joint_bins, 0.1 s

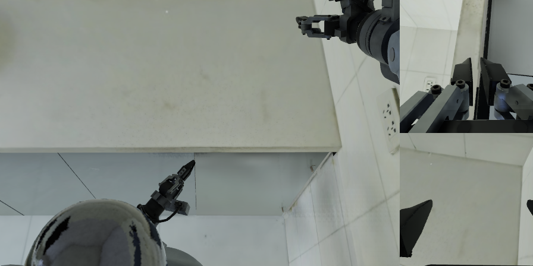R joints -51 -60 21 101 138 -29 -21, 538 -332 775, 78 23 -58, 26 -96 -2, 98. L joints 72 -59 18 -115 75 11 -13, 382 -72 362, 78 -62 10, 3 -13 -99, 13. Camera -17 -101 1327, 46 1 -89, 2 -100 0

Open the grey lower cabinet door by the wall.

128 128 128 128 128 128 128 255 127 126 129 131 131 129 126 30
